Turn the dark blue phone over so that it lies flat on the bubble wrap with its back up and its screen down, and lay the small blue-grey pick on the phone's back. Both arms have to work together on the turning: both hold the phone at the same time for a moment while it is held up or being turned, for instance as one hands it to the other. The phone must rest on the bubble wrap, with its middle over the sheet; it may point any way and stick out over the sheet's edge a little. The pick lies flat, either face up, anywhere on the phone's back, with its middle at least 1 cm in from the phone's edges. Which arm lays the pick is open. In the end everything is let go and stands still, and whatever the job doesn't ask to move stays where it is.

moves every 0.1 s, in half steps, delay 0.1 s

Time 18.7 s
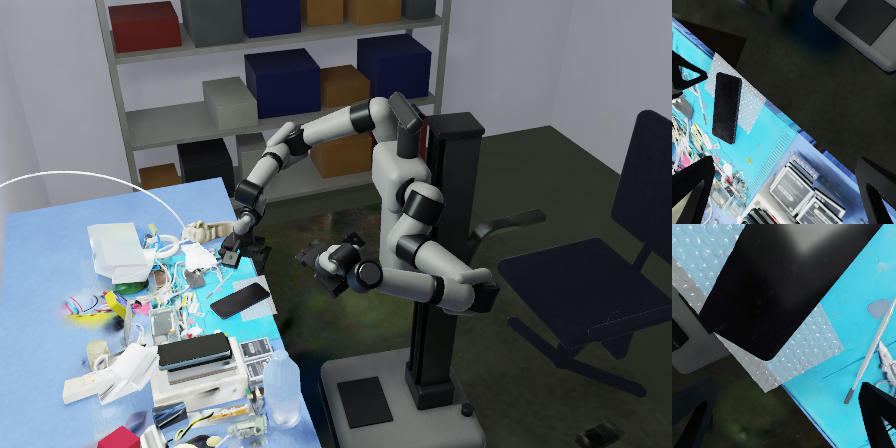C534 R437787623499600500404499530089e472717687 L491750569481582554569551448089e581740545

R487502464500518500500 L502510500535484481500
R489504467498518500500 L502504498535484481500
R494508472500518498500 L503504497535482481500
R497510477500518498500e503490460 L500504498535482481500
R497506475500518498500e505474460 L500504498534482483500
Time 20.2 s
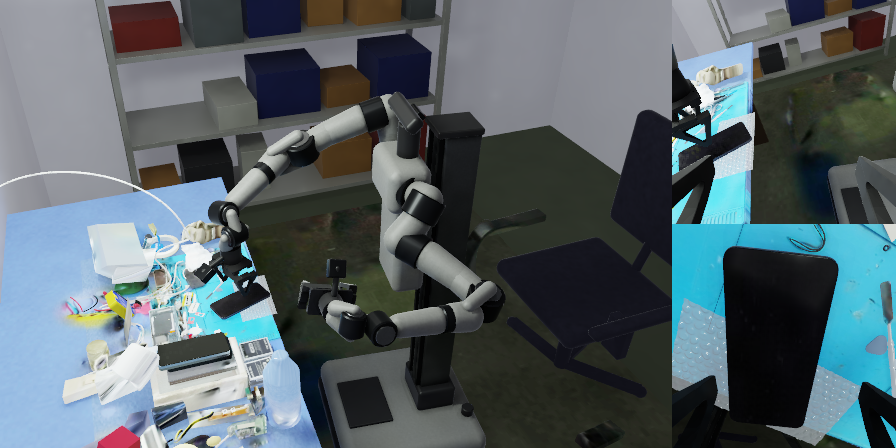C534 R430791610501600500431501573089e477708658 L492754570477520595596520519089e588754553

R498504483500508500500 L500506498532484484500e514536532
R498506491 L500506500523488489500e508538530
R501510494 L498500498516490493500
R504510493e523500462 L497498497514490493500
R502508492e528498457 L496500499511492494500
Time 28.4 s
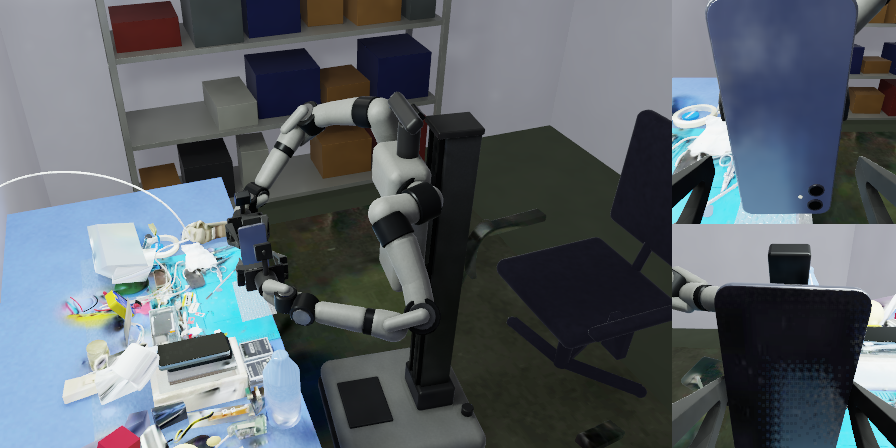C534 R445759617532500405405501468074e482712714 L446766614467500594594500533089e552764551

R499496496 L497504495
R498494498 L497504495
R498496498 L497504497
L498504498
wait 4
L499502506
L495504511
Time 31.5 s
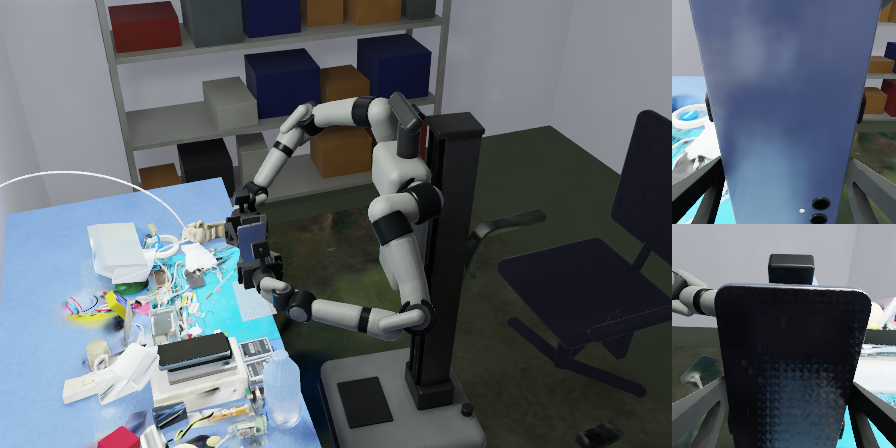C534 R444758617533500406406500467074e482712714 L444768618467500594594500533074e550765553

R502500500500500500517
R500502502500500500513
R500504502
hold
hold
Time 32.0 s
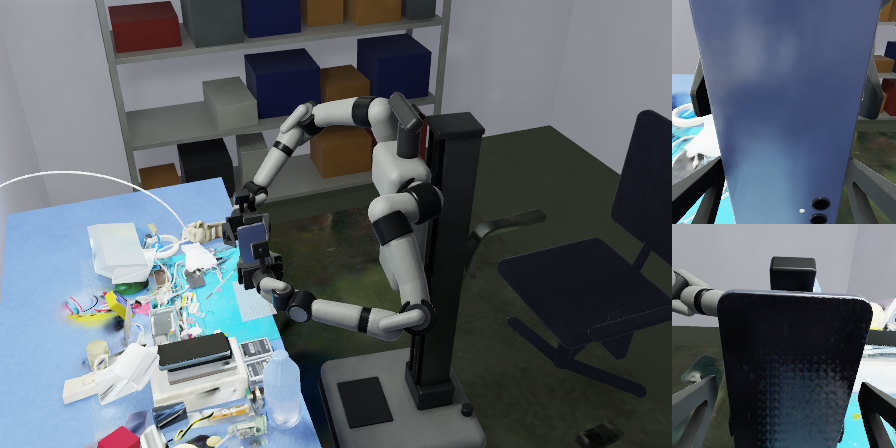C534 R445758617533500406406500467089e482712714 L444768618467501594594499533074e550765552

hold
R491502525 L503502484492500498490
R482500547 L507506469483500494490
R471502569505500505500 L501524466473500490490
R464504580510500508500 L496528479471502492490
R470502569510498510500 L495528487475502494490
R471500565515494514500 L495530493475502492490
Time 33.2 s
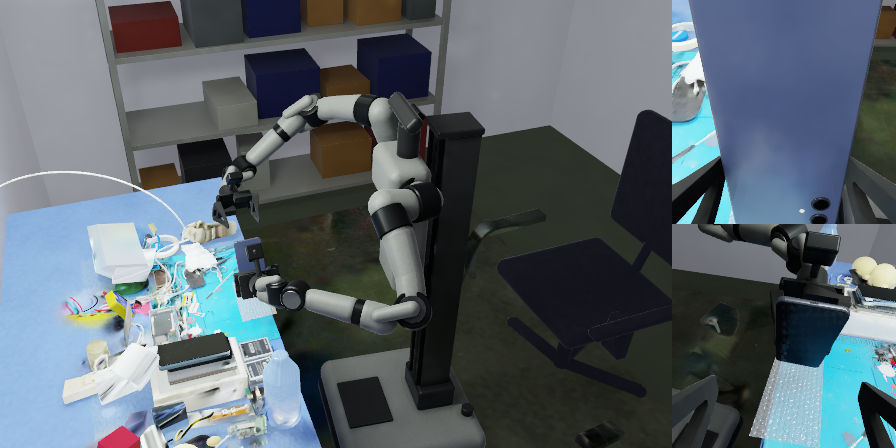C534 R435760645541525412411492456089e485707718 L443782612471540587595499532074e545755546

R468508552519490518500e496506501 L494518499473500494490
R469520557524488520500 L494524499465500490490
R463534555530490523500 L496524499461502490490
R465530537527486524500 L492514498462502494490
R469526518525484524500 L492512498463502492490
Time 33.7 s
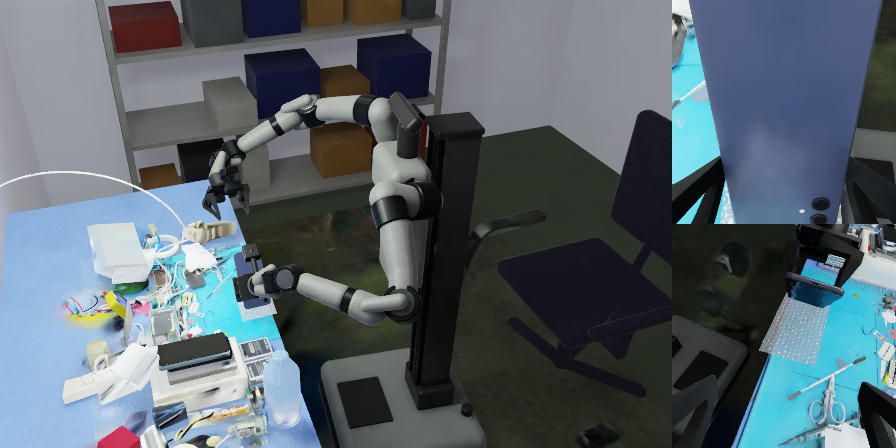C534 R426765659542550424417486446089e483707716 L443790611476566571595499532074e538749545

R467524509525484524500 L496514499461502490490
R471524504525486524500 L497514497462502488490
R473522500525486526500 L495514495462500488490
R478520497527486526500 L496514491461500490490
R480518498527486524500 L497512493461500490490
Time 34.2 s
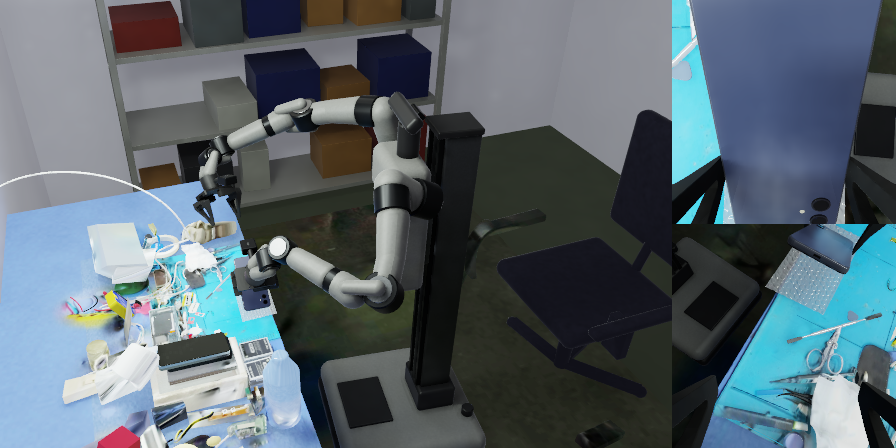C534 R419772662537575444429484432089e479706708 L443794612485587546596501530074e526741548

R484516497527484524500 L496512491462500488490
R484514497527486526500 L496510491462500488490
R486512497527486526500 L495508493461500490490
R487510495527486524500 L495506495461500490490
R488510491527484524500e505474489 L492502498467500491490
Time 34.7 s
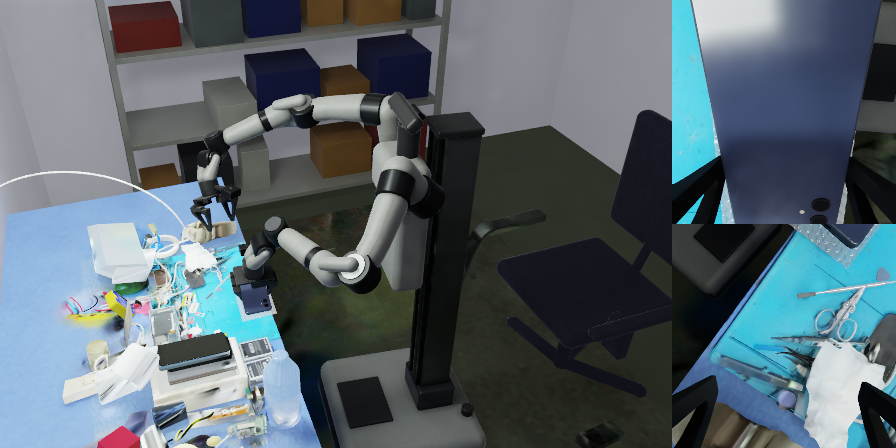C534 R415776664523592469441488420089e479700702 L444799610496599515596500529074e513732555

R488510489527484524500e506476491 L492500498475500494490
R493506494514492513500 L492496498486500499490
R492502498514494513500 L497500497
R494510501517492516500 L497504493
R495508495517490516500 L497508493
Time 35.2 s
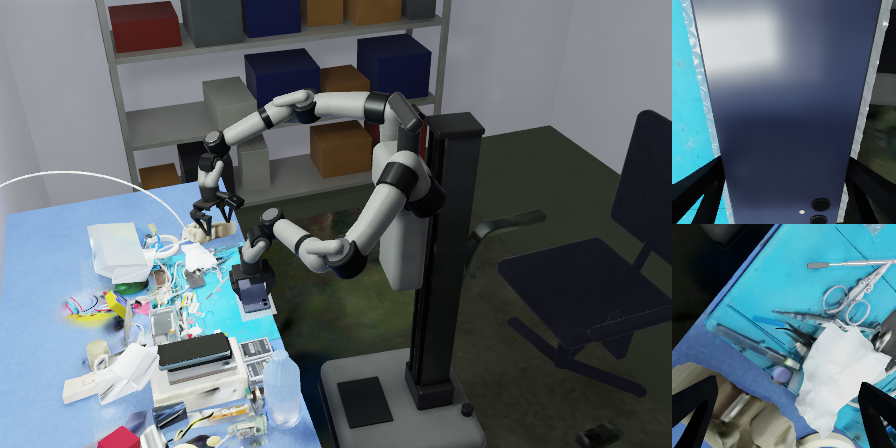C534 R413779663509599491451496413089e480695699 L443800611500600501596500528074e506728562

R492504488512492513500 L499510496
R491508494512494511500 L499510496
R495512497512494511500 L501510496
R499508496507496506500 L499508496
R501502496 L498506498
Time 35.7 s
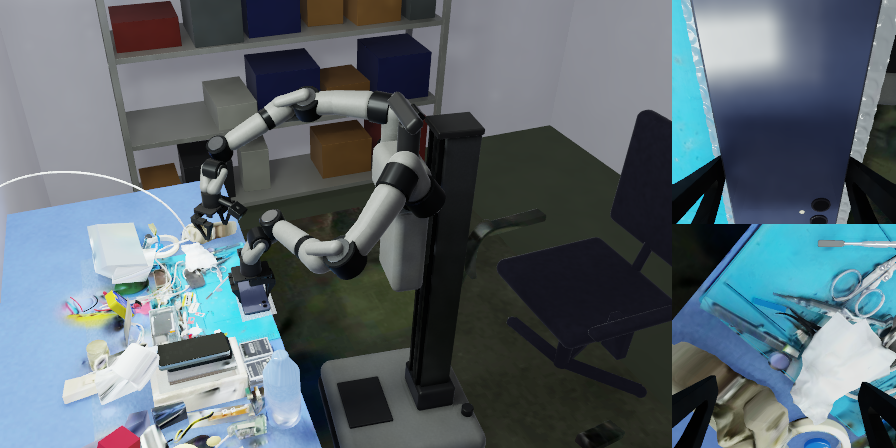C534 R411781662501600499455500410089e481693697 L443801610500600500596500528074e506728562

L499504496
L501504496
L501504496
L499504496
L501504496
L501504496
L501504496
L500504498
L500504498
L501504496
R500500500500500500460 L500502498500500500517
R500500498500500500460 L500502498500500500517
R500500498500500500460 L502500500500500500513
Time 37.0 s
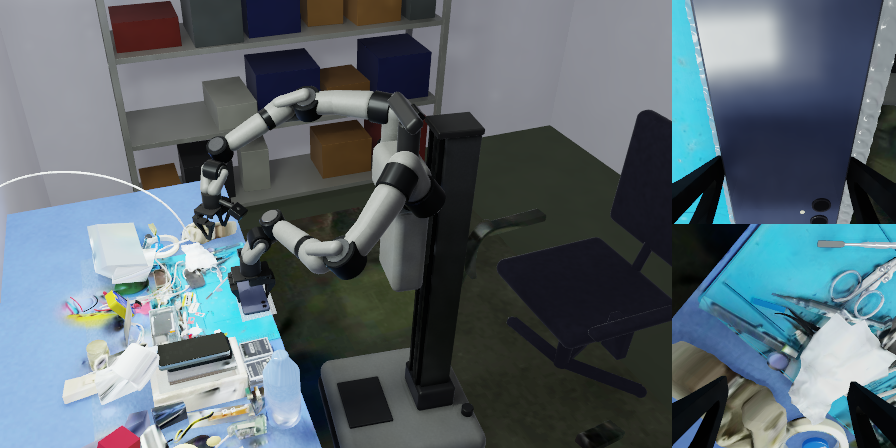C534 R411781662500600500456500410065e481692697 L443802610499600500596501528082e506728562

R500500498500498500475
R500504480500498500491 L506480483
R501506459 L512464466
R502510441 L520454445
R504510433 L525448442
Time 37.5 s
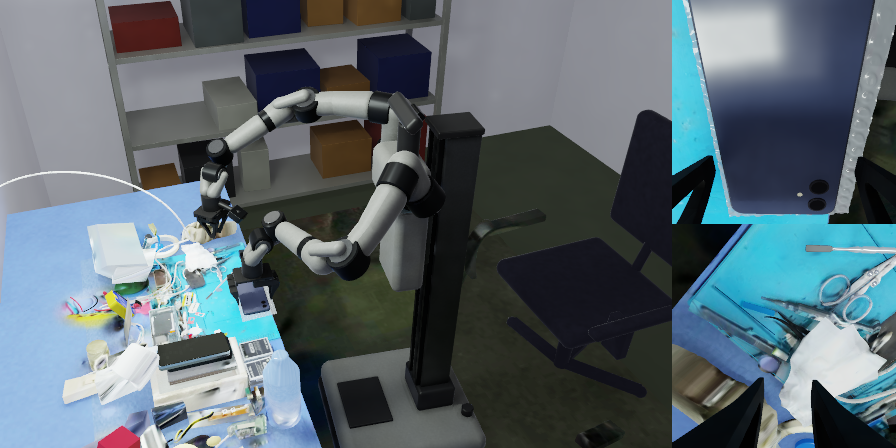C534 R411781658499600501456500410030e480693695 L445800606499600499596502528088e508726559

R505510438 L521450449
R506512436 L522452447
R506514436 L526452446
R505516440 L528456447
R507518440 L526456444
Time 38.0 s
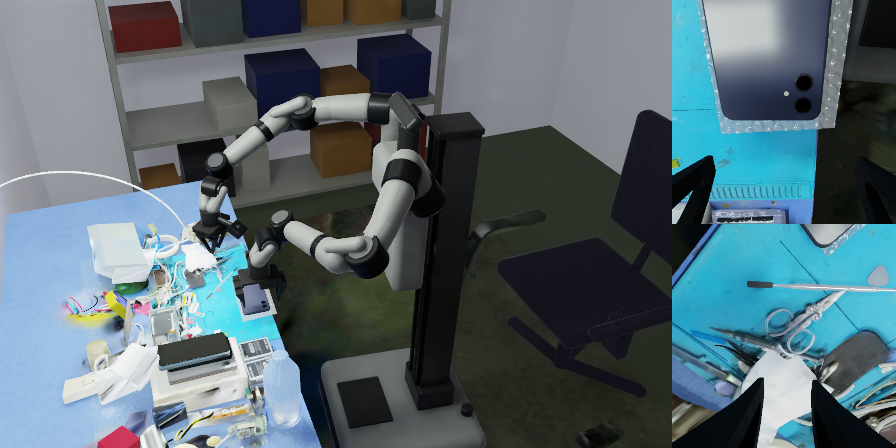C534 R412784643499600501457500410030e478695688 L451791593499600499596501528088e519717550

R507522440 L530456447
R508522444 L529456449
R511528447 L528458447
R510530455 L529462453
R508528463 L525464458
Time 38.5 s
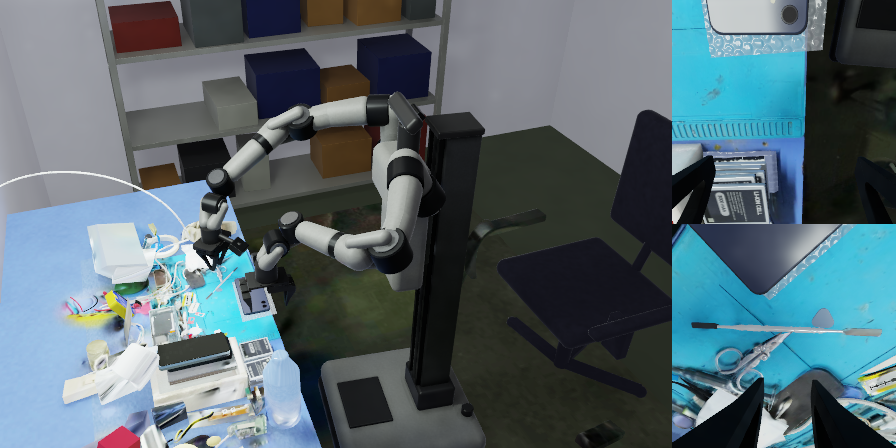C534 R415790630500600500457500410030e476699680 L457783580499600499596501528088e531709544

R507522469 L521470468
R503518478e495520497 L517474477
R503516484e494518501 L514476483
R506518491 L511478486
R508518493 L508480491
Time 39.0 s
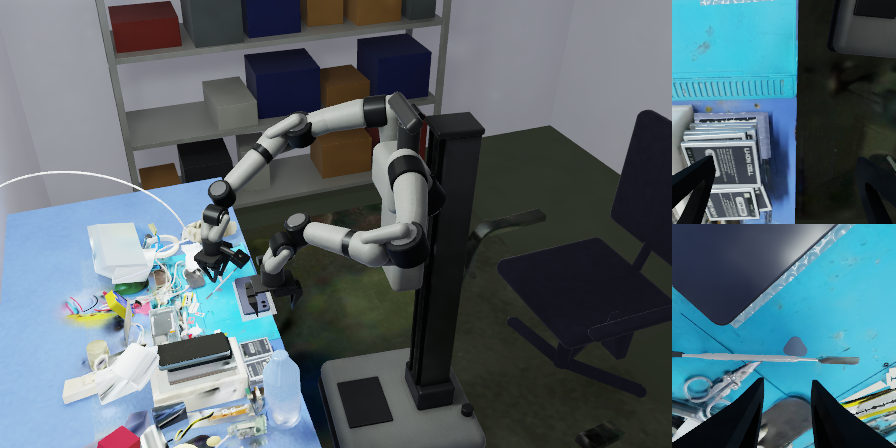C534 R416795624499600500456500410030e475703677 L462779572499600499596501529088e539704541

R503512495 L508482493
R504510493 L505482497
R503510495 L505482497
R503510495 L505482497
R503510495 L507482495
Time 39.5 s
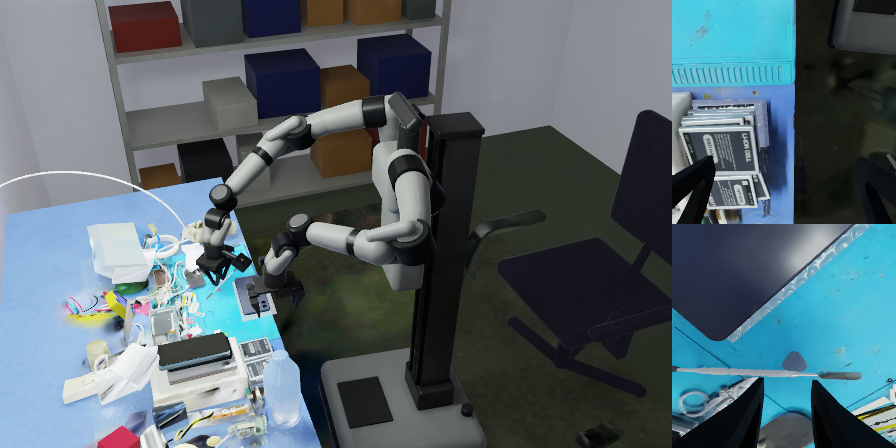C534 R417797623500600500456500410030e475705677 L463777569499600499596501529088e542702541

R501508496 L504484499
R500506498 L502486502
R500504498 L498488508
L498488508
L499492506
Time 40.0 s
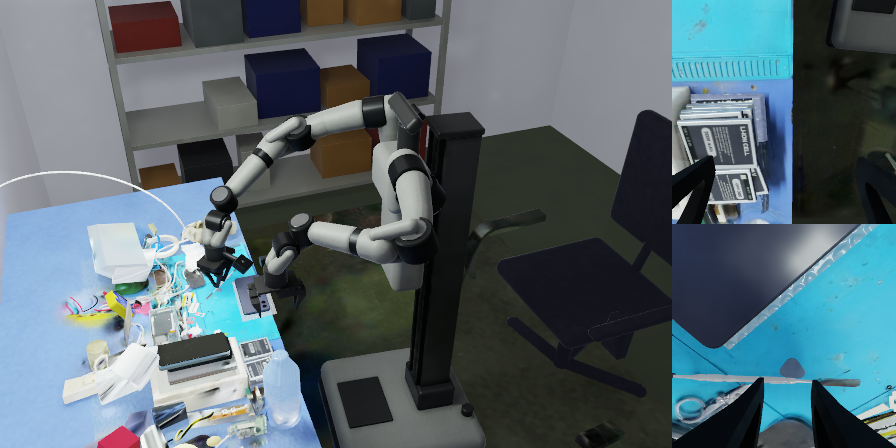C534 R418798622500600500456500410030e475705677 L464776568499600499596501529088e543701541

L502496502
hold
hold
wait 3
R498506498
R499514494
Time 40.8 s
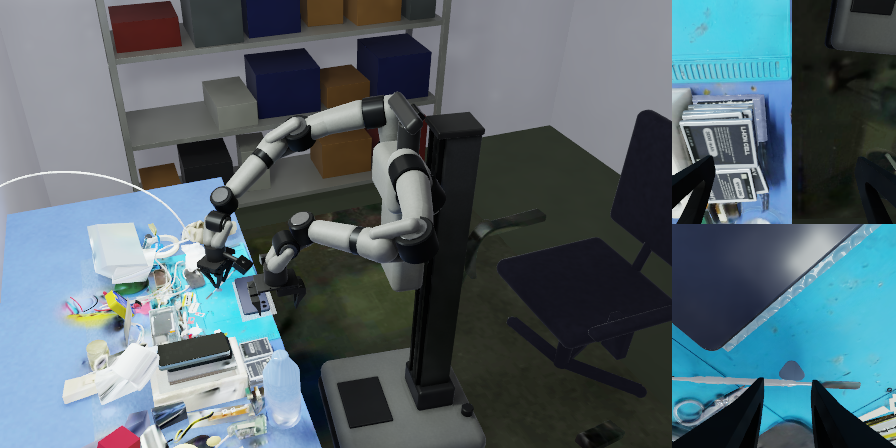C534 R418799622500600500457500410030e475706677 L464775569499600500596501529088e543700541

R499518496
R500516500
R498512502
R498510502
R498512500
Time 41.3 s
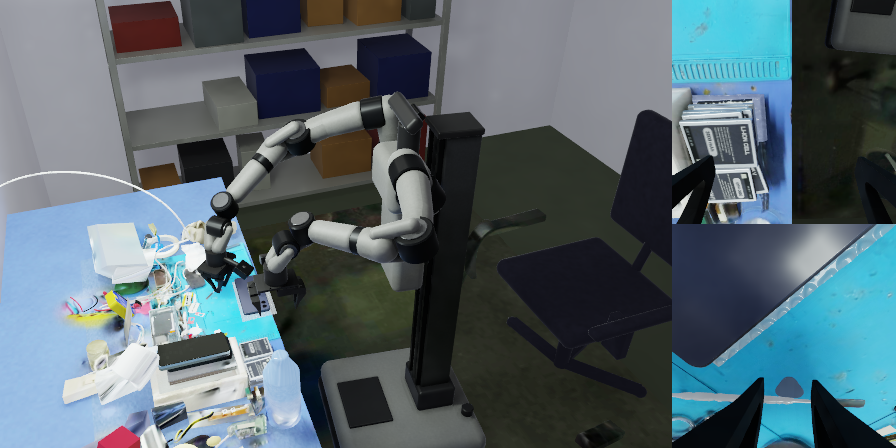C534 R418802622500600501457501410030e475708675 L464775569499600500596501529088e543700541

R498512500
R498508500
R500508500
R502508502
R502508502
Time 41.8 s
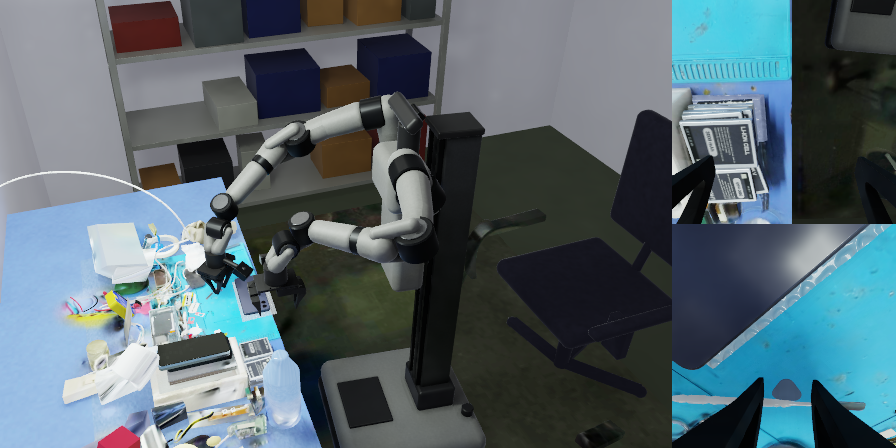C534 R417803622500600501457500410030e474709675 L464775569499600500596501528088e543700541

R502508502
R502508502
R502508502
R502508502
R502508502
R502508502500500498495
R502508502500500498495
R502508502500502500492
R504508501500502500492
R502506500498502500492
R504506501498500498492
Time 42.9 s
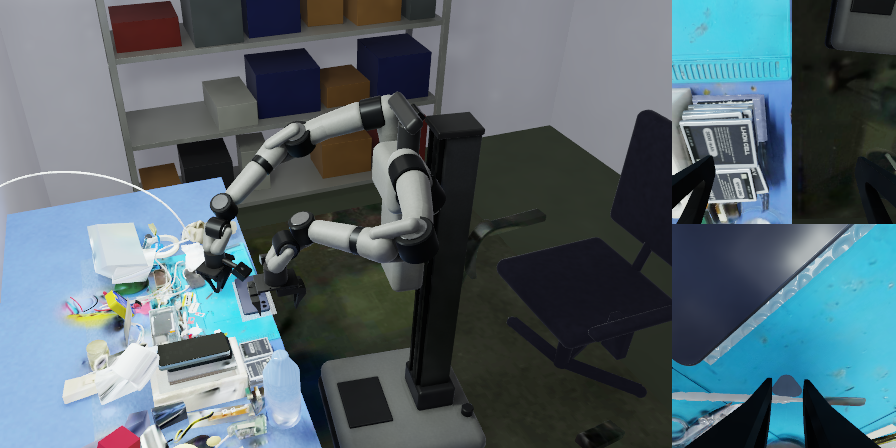C534 R417803622499600501456500410018e474709675 L464775569499600500596501528088e543700541

R504506501498500498492
R504506501498500498493
R506506501500500498495
R506506501500500498506
R504506501
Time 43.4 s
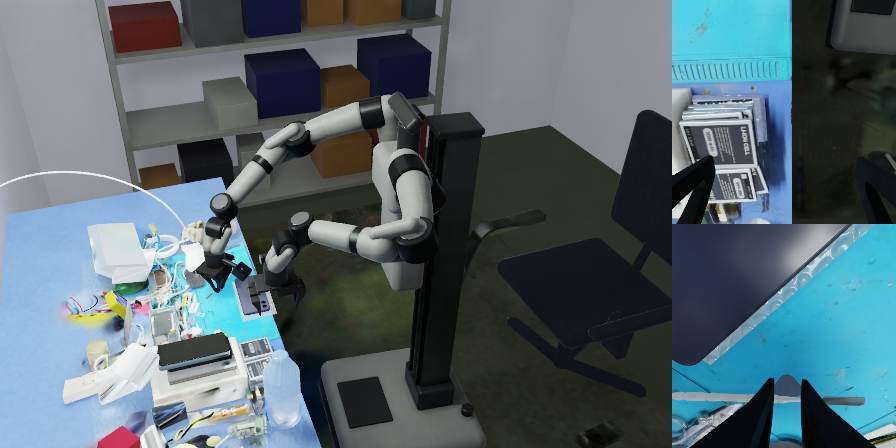C534 R417803622499600501456500410017e474709675 L464775569499600500596501528088e543700541

R504506501
R504506501
R506506501
R506506501
R504506501
R504506501
R506506501
R512484501
R518460500
R531452500
R529450506
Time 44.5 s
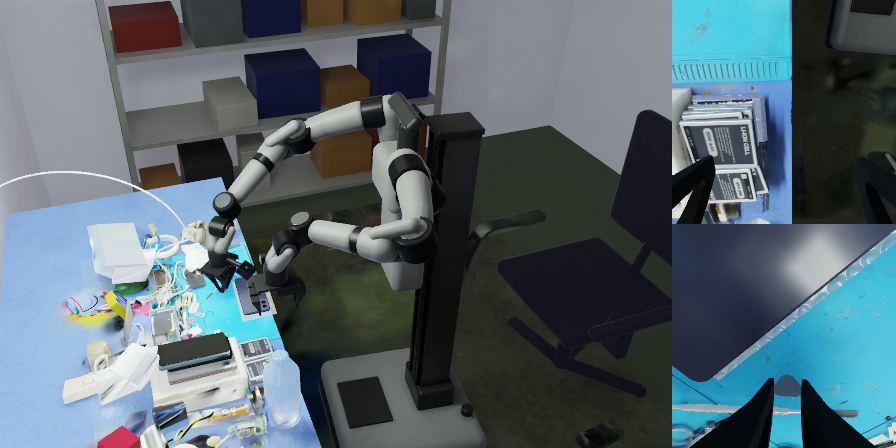C534 R421800620501600499457500410017e475706677 L464775569499600500596501528088e543700541

R535468510
R535480508
R532488505
R530492504
R522494503
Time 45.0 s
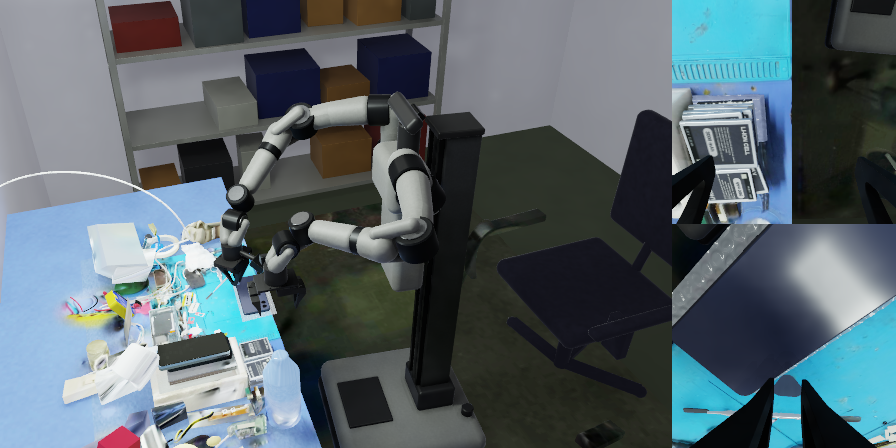C534 R431795620500600500457501410017e477698681 L464775569499600500596501528088e543700541

R520498504
R517500506
R515500505
R513502505
R511504504
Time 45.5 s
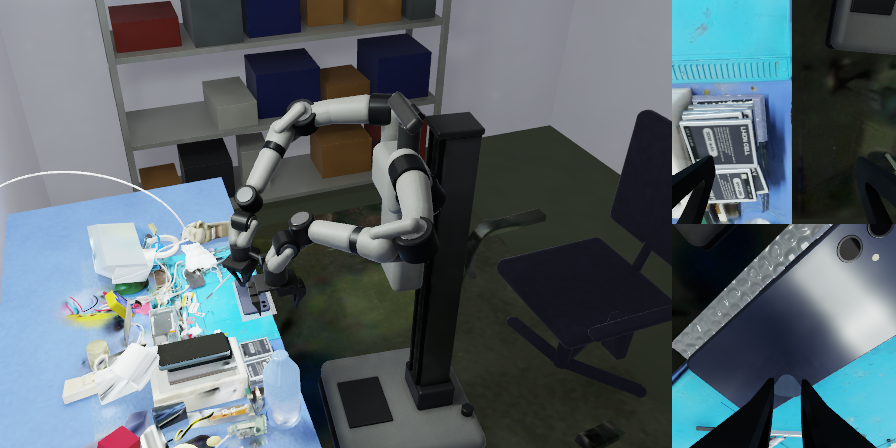C534 R436796620500600500457500410017e478696683 L464775569499600500596501528088e543700541

R507502506
R505502505
R503504505
R505504505
R505508505
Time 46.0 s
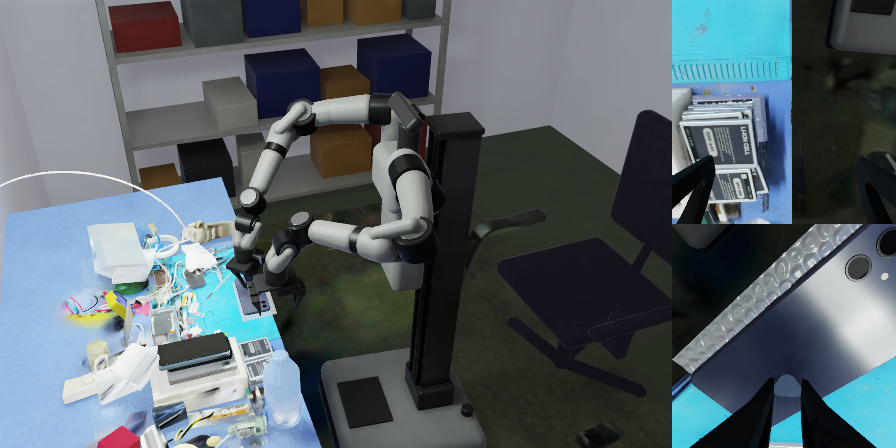C534 R438798620500600500456500410017e478696683 L464775569499600500596501528088e543700541

R503510503
R501510504
R501506504e498508508
Re498506508
hold
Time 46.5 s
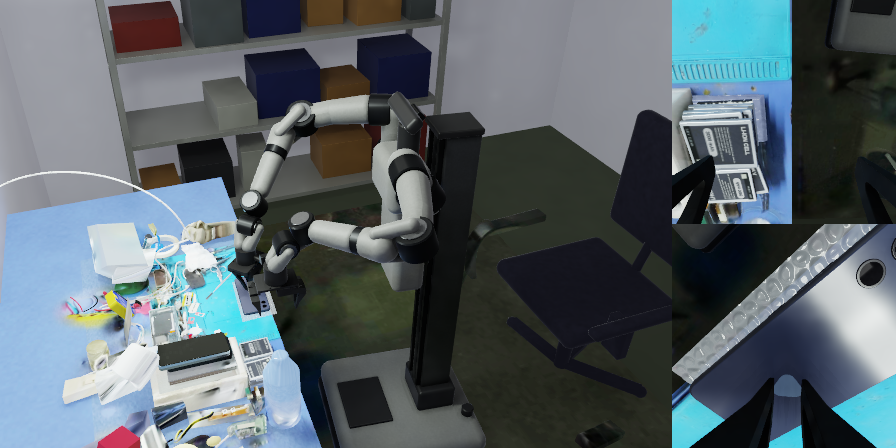C534 R439800620500600500456500410017e477697683 L464775569499600500596501528088e543700541

hold
hold
R500498502500500500514
R498498502500500500513
R498498502500500500509
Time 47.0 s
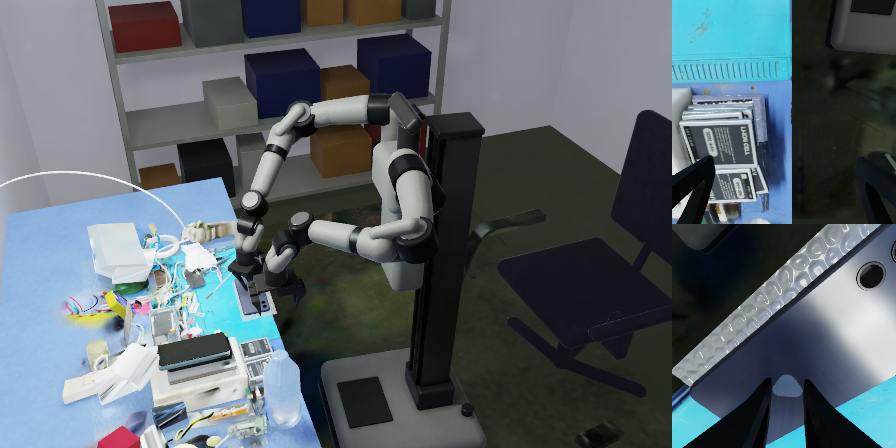C534 R439800620500600500456500410024e477698684 L464775569499600500596501528088e543700541

hold
hold
hold
R500482500
R498464500
R498438500
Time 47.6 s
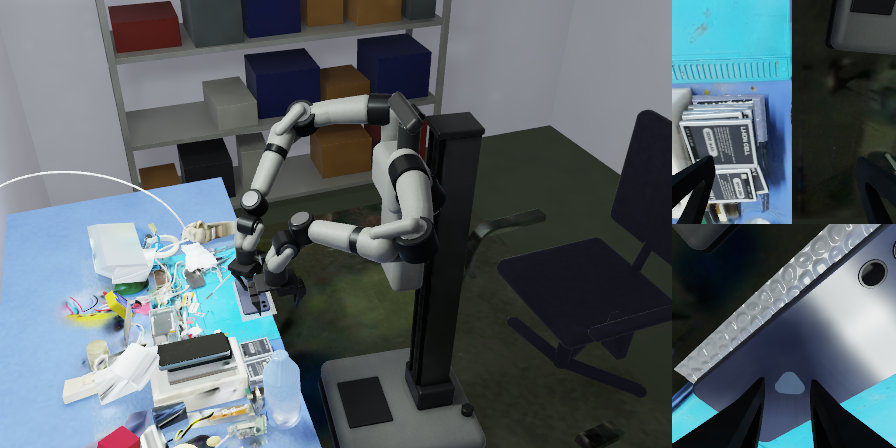C534 R439798621500600501456501410029e478696685 L464775569499600500596501528088e543700541

R497422497
R498428498
R498438500
R504468501
R504490499
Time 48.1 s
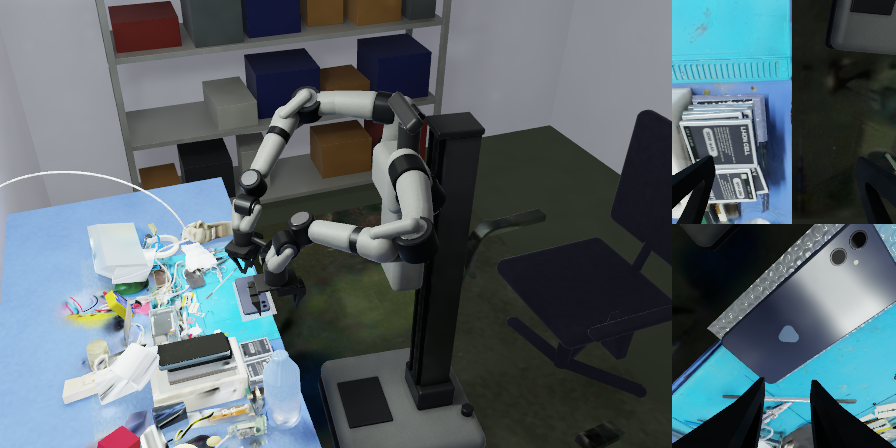C534 R438783621499600501456500410029e481688687 L464775569499600500596501528088e543700541

R504500499
R504502499
R505502497
R504502499
R504502499
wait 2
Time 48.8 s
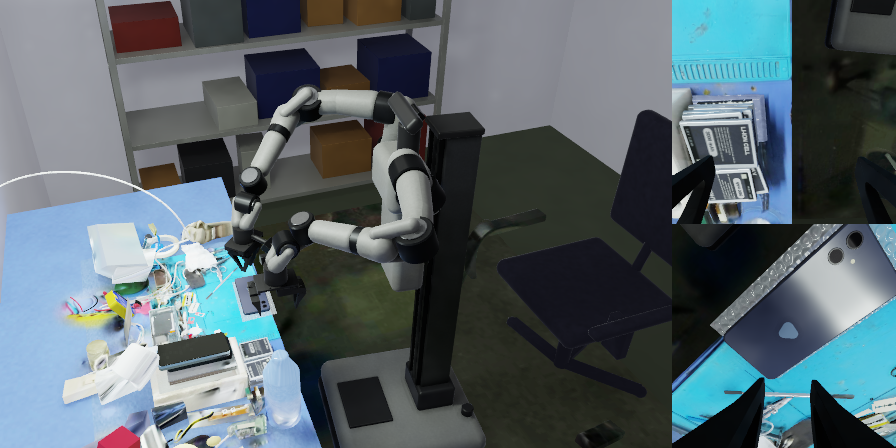C534 R438782621499600500456500410029e481687687 L464775569499600500596501528088e543700541

hold
hold
hold
hold
hold
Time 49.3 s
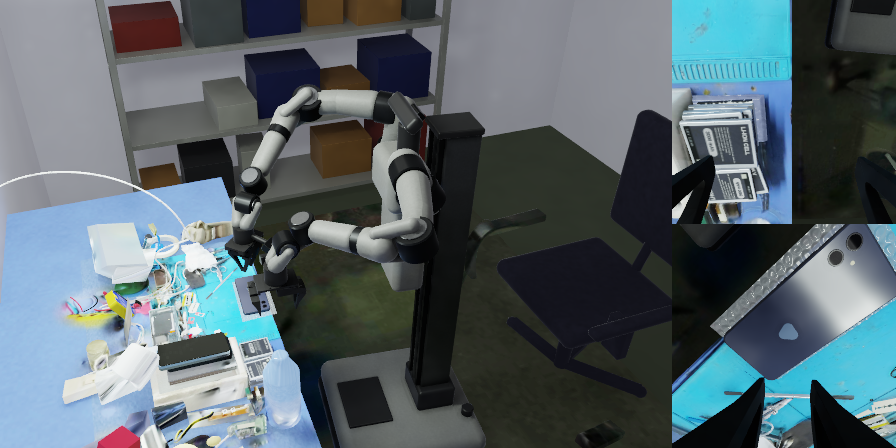C534 R438782621499600500456500410029e481687687 L464775569499600500596501528088e543700541

hold
hold
hold
hold
hold
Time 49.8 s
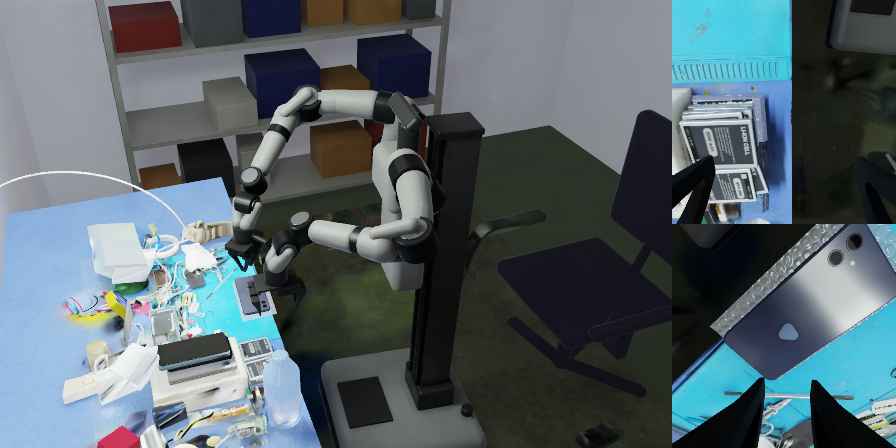C534 R438782621499600500456500410029e481687687 L464775569499600500596501528088e543700541

done
